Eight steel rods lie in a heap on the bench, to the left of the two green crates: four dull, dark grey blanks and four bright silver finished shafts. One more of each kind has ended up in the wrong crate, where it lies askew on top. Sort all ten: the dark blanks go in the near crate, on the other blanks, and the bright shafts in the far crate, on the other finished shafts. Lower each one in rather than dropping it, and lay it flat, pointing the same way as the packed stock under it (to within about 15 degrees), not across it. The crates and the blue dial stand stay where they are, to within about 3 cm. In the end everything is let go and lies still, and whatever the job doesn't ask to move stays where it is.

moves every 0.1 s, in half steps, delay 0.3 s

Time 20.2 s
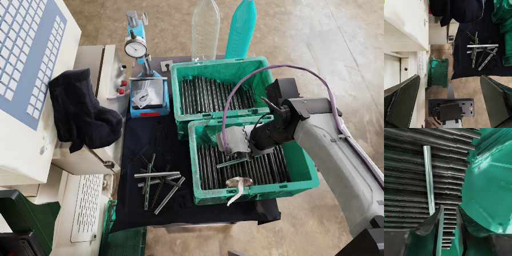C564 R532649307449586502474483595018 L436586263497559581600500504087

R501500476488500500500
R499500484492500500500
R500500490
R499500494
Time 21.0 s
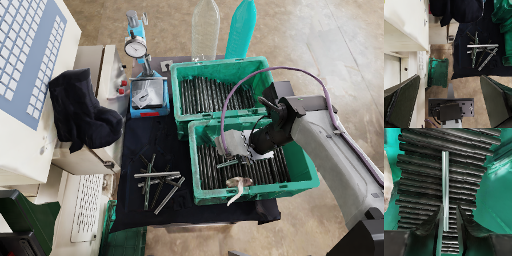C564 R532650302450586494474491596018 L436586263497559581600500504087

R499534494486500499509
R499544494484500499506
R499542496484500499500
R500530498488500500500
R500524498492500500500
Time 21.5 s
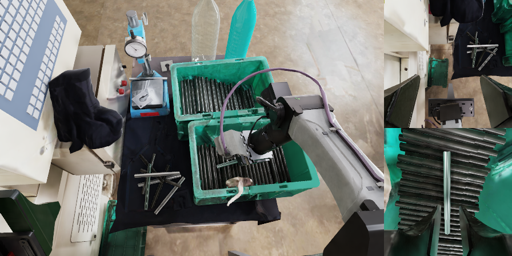C564 R532654301450586489473497596026 L436586263497559581600500504087

R500512500
R500508502
R500508500
R500508500
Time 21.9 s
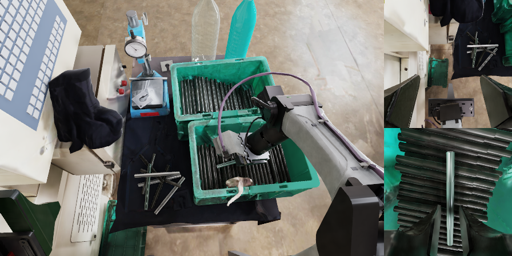C564 R532657301450586485473501596026 L436586263497559581600500504087

R500508500
R500508500
R500508500
R502508500
R504506501500500498474
R506504503501500496474
R506502503501500496488
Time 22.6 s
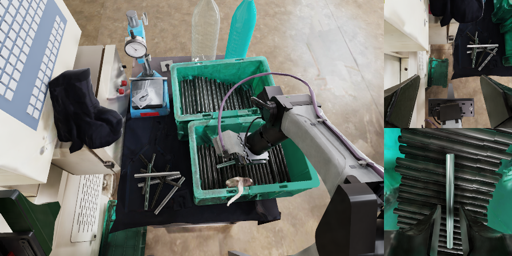C564 R531658301449584484474502596026 L436586263497559581600500504087

R506502501501500496491
R506502501501500496491
R506502501501500496491
R506486503507500497491
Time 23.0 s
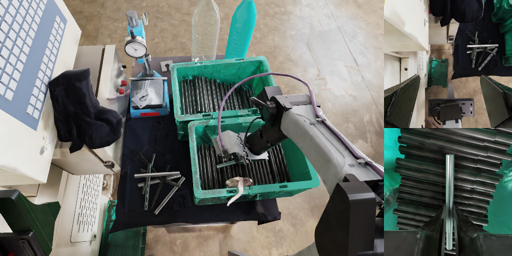C564 R531658301449585484473502596010 L436586263497559581600500504087

R504470503515500499491
R504442503524500501491
R503416505535500500491
R499424504532500504491
R496446501522502504491
R494474499509500504491
R494486497505500505491
R493486497505500505491
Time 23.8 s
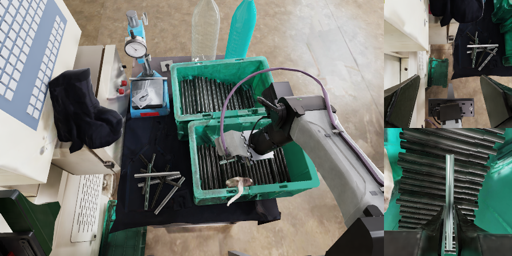C564 R532649302451587495473490596010 L436586263497559581600500504087

R493486497505500505491
R492484499505500505491
R494484501505500505491
R493486503505500505491
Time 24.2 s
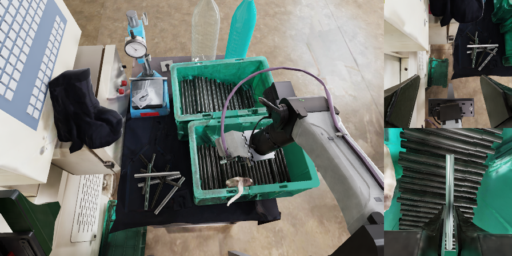C564 R533649301451587495473491596010 L436586263497559581600500504087

R494492501
R494496501
R496498501
hold
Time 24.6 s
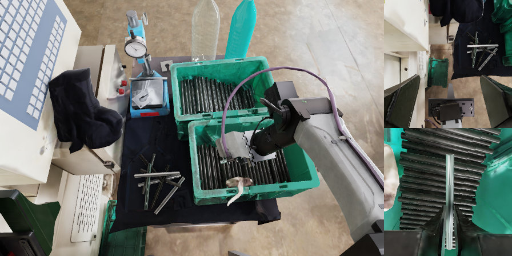C564 R532648301451587497473488596010 L436586263497559581600500504087

hold
hold
hold
hold
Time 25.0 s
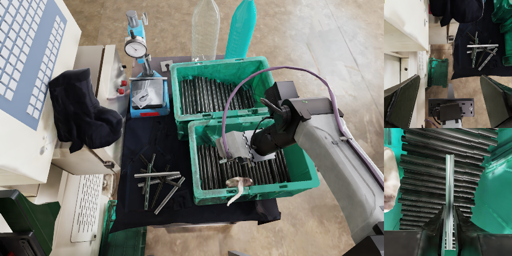C564 R532647301449586497473488596010 L436586263497559581600500504087

R500480502508500501491
R500458502518500501491
R493432513518512501491
R488418522514524501491
R479430537504536501491
R475442546496546501491
R477458548490554500491
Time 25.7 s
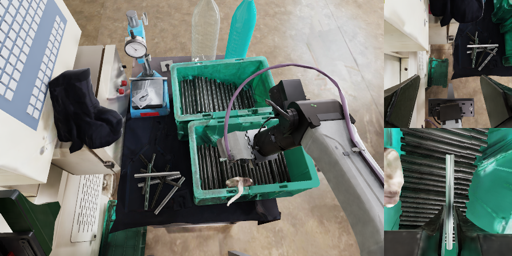C564 R531638303448585507478478595010 L436586263497559581600500504087

R480472553488560500491
R481484559486562499491
R481490568488564500491
R480490574490566500491
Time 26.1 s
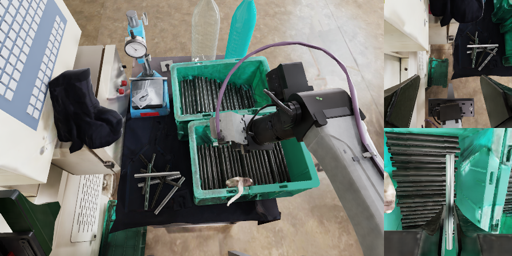C564 R526630306448584514496481598010 L436586263497559581600500504087

R479488577492568500491
R477488579494568501491
R477490579496568501491
R477492579497568504491
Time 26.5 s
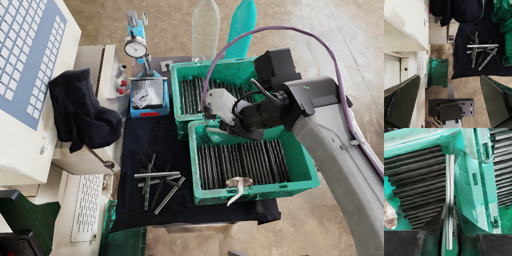C564 R522629312451585521523489597010 L436586263497559581600500504087

R476492581499570504491
R476492583501570504491
R476490585501568504491
R476492585503568505491
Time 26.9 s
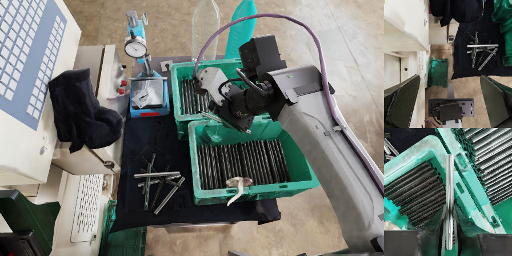C564 R518628319456585529550496587010 L436586263497559581600500504087

R475494587503568505491
R476496585505570505491
R476498585505570505491
R476500585507570505491
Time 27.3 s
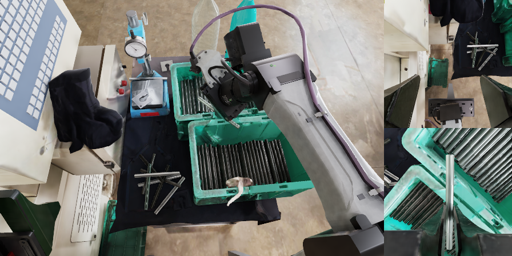C564 R512627328464585538574501567010 L436586263497559581600500504087

R476500585509570506491
R474504585509570506491
R473508587509568506491
R466512595513564507491
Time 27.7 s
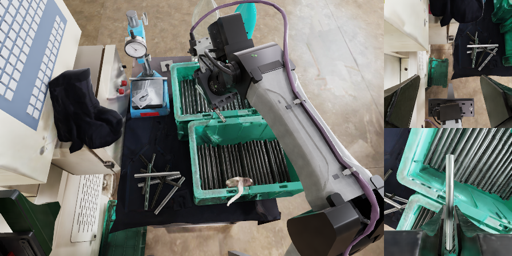C564 R509627334472585544588505547010 L436586263497559581600500504087

R463518599515558509491
R473518578513544505491
R477536569510532502491
R478544563509522498491
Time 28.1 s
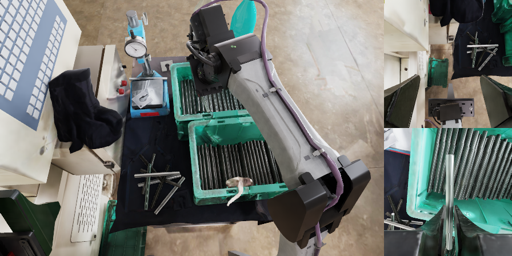C564 R502628344480583552597509523010 L436586263497559581600500504087

R478542561511516498491
R484548552509512496491
R491544545507512493491
R496542542507510493491
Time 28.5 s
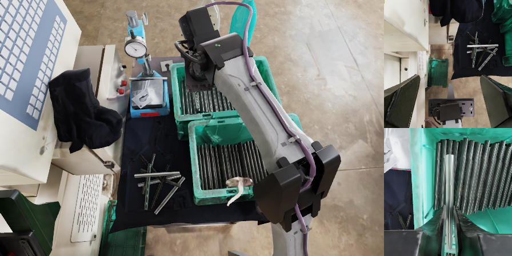C564 R498634349483584551598511514010 L436586263497559581600500504087

R498542540505510493491
R500538535506510491491
R500532531506510491491
R501528527508510491491
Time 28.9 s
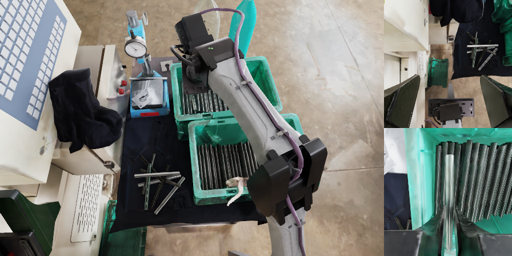C564 R498638350484585550599510514010 L436586263497559581600500504087

R501528525505508493491
R502532523506508491491
R502536521504508491491
R503538519504508491491
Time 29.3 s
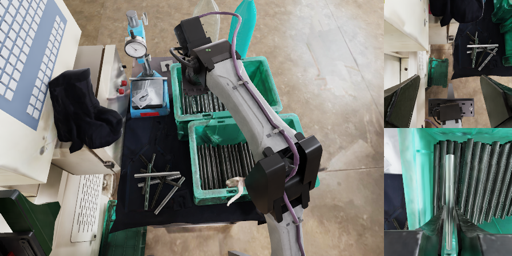C564 R498640350485586549599509514010 L436586263497559581600500504087

R502532523504508491491
R501528525505508493491
R501524525507508493491
R501524525507508493491
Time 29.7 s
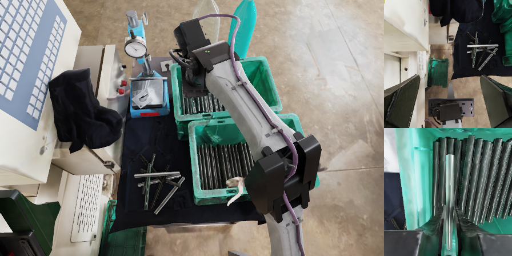C564 R498642349486587547599509514010 L436586263497559581600500504087

R501524525507508493491
R501522525505508493491
R503518519503506494491
R504508513503504496491
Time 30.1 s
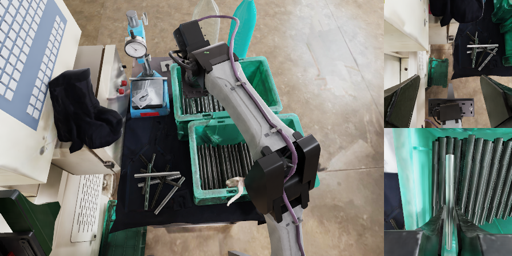C564 R498643350487586549599508513010 L436586263497559581600500504087

R502498509
R503498507
R503498507
R503498505
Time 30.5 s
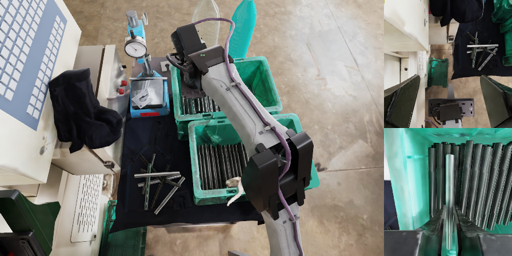C564 R498645351490586549599506511010 L436586263497559581600500504087

R502498502
hold
hold
R502498500500500500514
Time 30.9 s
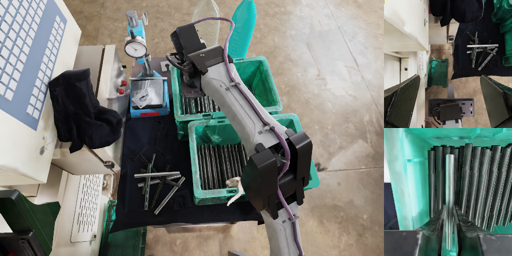C564 R498645352490586550599505510010 L436586263497559581600500504087

R502498500500500500508
R502484500502500500506
R500470500506500503500
R501448482506488501500
R503428464504478499500
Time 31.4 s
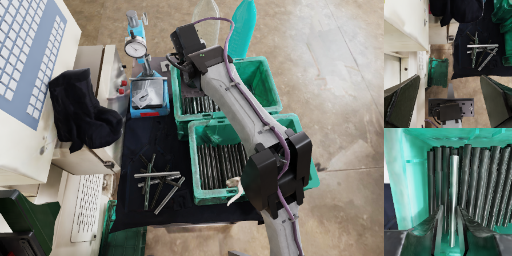C564 R498645352491586551599505510018 L436586263497559581600500504087

R499416441507464497500
R493406419509454496500
R483410399509444496500
R466422398511438498500
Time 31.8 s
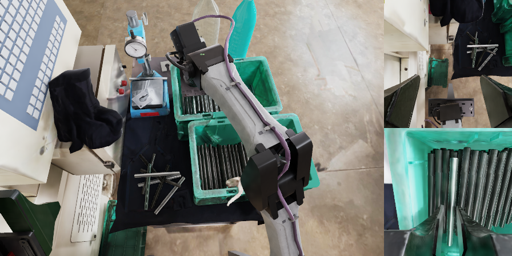C564 R498643352490585552599503515018 L436586263497559581600500504087

R459444403511434498500
R459460405511434498500
R461468407512434500500
R458468409514434501500
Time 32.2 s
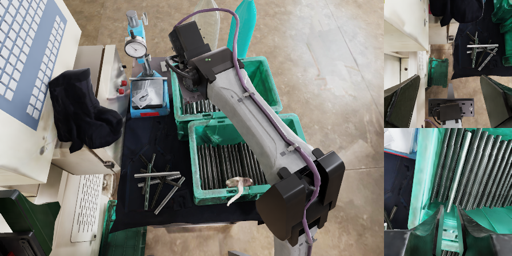C564 R497633339482584552592497538018 L436586263497559581600500504087

R456470412517434505500
R453472414519434506500
R456482412517434507500
R453486414517434507500
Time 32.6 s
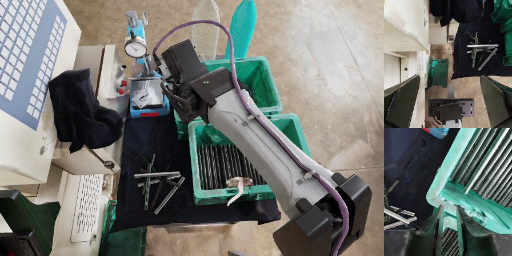C564 R492634327471583548578491562018 L436586263497559581600500504087

R453494416517434507500
R455498416517434509500
R455504416515436509500
R455508416515436509500
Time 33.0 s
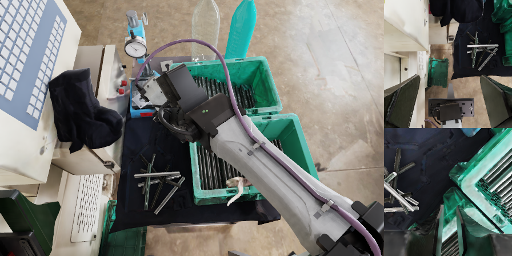C564 R487636315460581542557486581018 L436586263497559581600500504087

R450514419513436509500
R448520419511436506500
R445528426505438505500
R448530433502444502500
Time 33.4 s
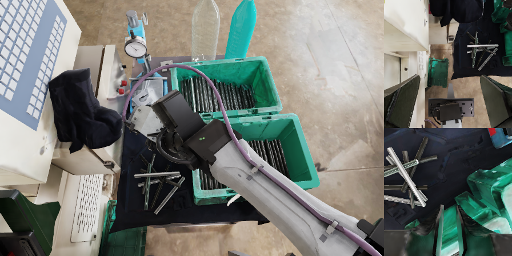C564 R482642304451580533533482593018 L436586263497559581600500504087

R454532442498452502500
R462546456492462499500
R472552466489472496500
R477544473487480495500
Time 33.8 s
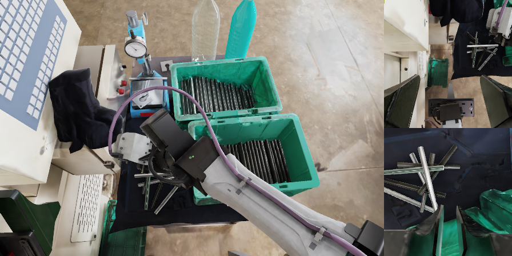C564 R475646297445580524509478597018 L436586263497559581600500504087

R478528475488482500500
R475512479491484502500
R475504479493484505500
R477502479491486504500
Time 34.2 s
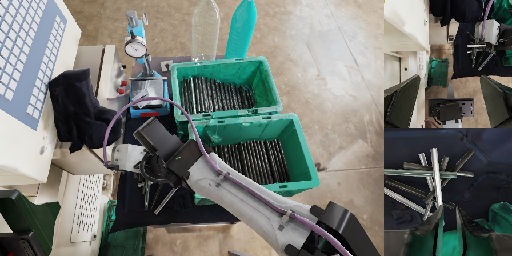C564 R473656296449584516501482598018 L436586263497559581600500504087

R478506477491486504500
R480506478489486504500
R482506476489488504500
R484500475491488504500
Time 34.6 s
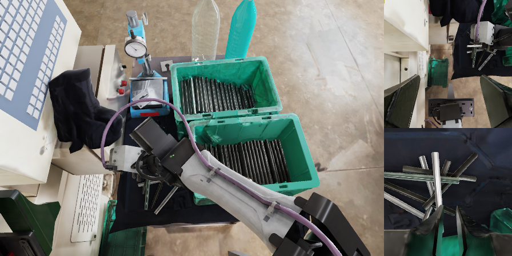C564 R471658297449585515499482598018 L436586263497559581600500504087

R487496473491488504500
R487492473493488505500
R489492473493490505500
R491494474491490504500
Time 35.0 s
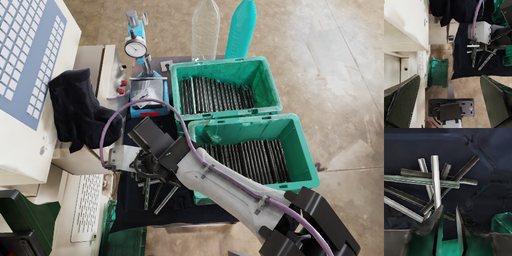C564 R470659297450585513498483599018 L436586263497559581600500504087

R491494474491490504500
R494494477493492505500
R497496481493494503500
R501496486
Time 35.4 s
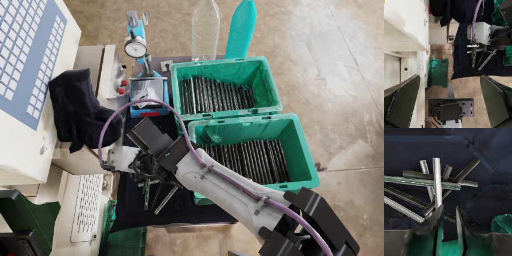C564 R469659296448585512496484599018 L436586263497559581600500504087

R506496491
R507498495
R507498497
R504496499
